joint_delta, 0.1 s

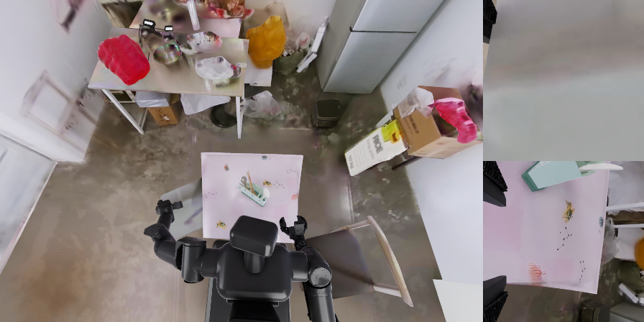R joints 58 -10 -4 -144 -5 25 2, 264 -242 605, 81 9 -59, 14 -99 4, 82. L joints -20 49 -48 -44 -22 21 -32, 302 668 379, 9 42 -90, -90 -35 -25, 82. Camera 30 36 1889, 43 3 -90, 4 -100 -1

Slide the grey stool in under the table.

L490486495497496492495500
